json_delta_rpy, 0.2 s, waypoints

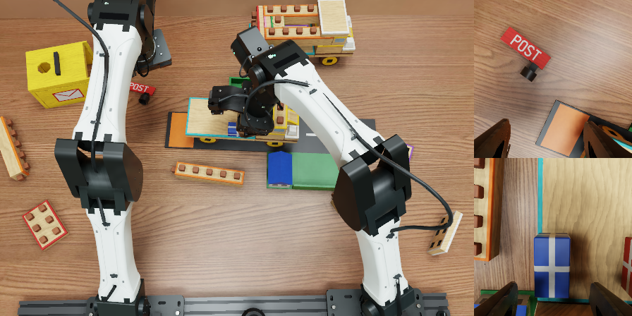R 382 11 118, -1 26 -97, 100 -8 -3, 51. L 499 219 172, 26 9 -96, 33 -94 0, 54. Camera 18 44 908, 34 -2 -94, -3 -100 1

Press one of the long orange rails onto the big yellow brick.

{"right": {"position": {"x": 0.8, "y": -8.2, "z": 26.0}, "rotation": {"roll": -0.2, "pitch": 0.1, "yaw": 0.1}, "grip": 0.54}, "left": {"position": {"x": 0.7, "y": -2.1, "z": 0.2}, "rotation": {"roll": -0.1, "pitch": 0.0, "yaw": -0.1}}}
